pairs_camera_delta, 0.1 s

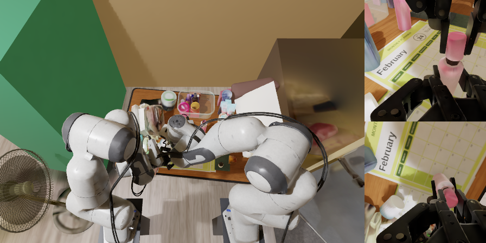R -23 163 1164, -1 48 88, 27 85 -46, 21. L -26 189 1213, 82 -13 55, 41 81 -42, 31. Camera 1207, 1 -47 -88

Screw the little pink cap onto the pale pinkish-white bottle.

R: position x=+0 y=+8 z=+10 rotation rx=+1.0 ry=+0.1 rz=+0.3 grip=-20 | L: position x=+0 y=+3 z=+0 rotation rx=+0.1 ry=+0.0 rz=+0.2 grip=-30
